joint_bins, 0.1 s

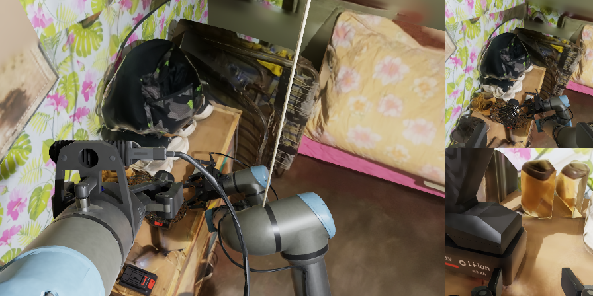R joints -64 -142 -100 -2 154 -61, 546 162 25, -21 91 -36, 97 23 0, 62. L joints -123 -78 -31 -126 119 -34, 217 79 814, 70 13 -70, 18 -98 0, 87. Camera -9 -90 1313, 51 9 -85, 18 -98 0

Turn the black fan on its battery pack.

128 128 128 128 128 129 180 128 128 128 128 128 128 254
